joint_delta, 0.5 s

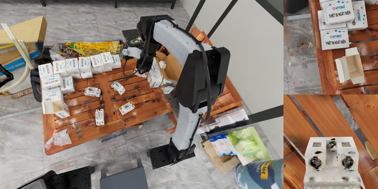R joints 7 118 104 -73 -5 -56, 403 -166 103, 3 9 -100, 89 -45 -1, 30. L joints 14 77 99 -84 7 12, 276 277 306, 48 -1 -87, 0 -100 1, 98. Camera 47 -5 583, 40 -24 -88, -24 -96 15

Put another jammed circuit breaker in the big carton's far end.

R400479591472420635470 L500500500500500500501
